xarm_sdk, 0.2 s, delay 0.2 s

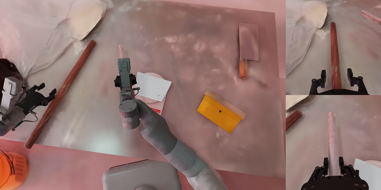R 570 -30 75, 81 -3 -59, -4 -100 0, 24. L 547 274 129, 67 -52 -53, -61 -79 0, 47. Camera 230 -39 877, 28 -6 -96, -20 -98 0
right.set_servo_cartesian([569.9, -30.0, 75.1, -179.7, -53.7, -2.4])
right.set_gripper_position(287)
left.set_servo_cartesian([547.0, 274.4, 128.9, 179.8, -58.0, -37.2])
left.set_gripper_position(569)

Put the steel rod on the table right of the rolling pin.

right.set_servo_cartesian([571.8, 34.9, 63.8, -179.3, -54.0, -0.2])
right.set_gripper_position(0)
left.set_servo_cartesian([547.1, 274.5, 128.9, 179.8, -58.0, -37.2])
left.set_gripper_position(582)
